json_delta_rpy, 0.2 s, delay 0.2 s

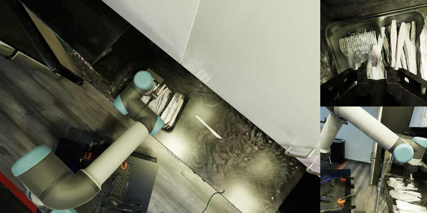R 625 -309 83, 0 0 -100, -54 -84 0, 30. Camera 431 -397 1207, 11 1 -99, 9 -100 0

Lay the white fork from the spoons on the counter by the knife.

{"arm": {"position": {"x": 0.0, "y": 0.0, "z": -1.1}}}
